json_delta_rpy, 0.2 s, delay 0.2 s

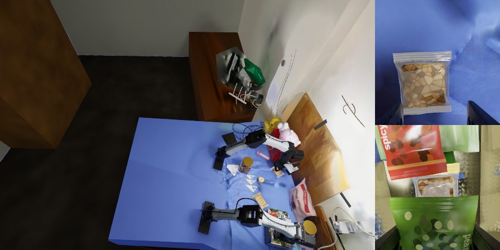R 447 -210 78, -1 15 -99, 100 1 -1, 57. L 449 253 72, 9 -16 -98, -70 -71 5, 57. Camera -34 -550 1382, -19 59 -78, 95 30 0

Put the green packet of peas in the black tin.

{"right": {"position": {"x": -0.2, "y": -0.9, "z": -6.4}, "rotation": {"roll": 0.0, "pitch": 0.1, "yaw": 0.2}, "grip": 0.56}, "left": {"position": {"x": -0.1, "y": -0.4, "z": -5.6}, "rotation": {"roll": 0.0, "pitch": -0.1, "yaw": 0.1}, "grip": 0.59}}
